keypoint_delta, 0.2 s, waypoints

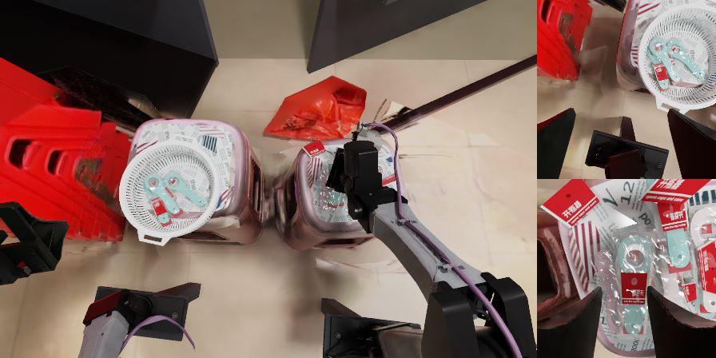R 191 721 211, 6 78 62, 97 9 -21, 41. L -348 413 38, -11 66 75, 99 0 15, 87. Camera 806, 0 96 27, 100 0 0

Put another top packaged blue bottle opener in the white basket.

R501522500498512488507509485 L500500500500500500500500500
